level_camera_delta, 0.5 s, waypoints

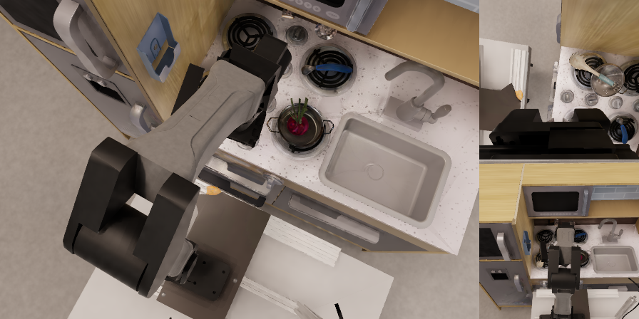R 17 686 211, -20 98 6, 29 0 96, 18. Camera 813, 0 97 23, 100 0 0

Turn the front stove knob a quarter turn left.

R504483501500498499501
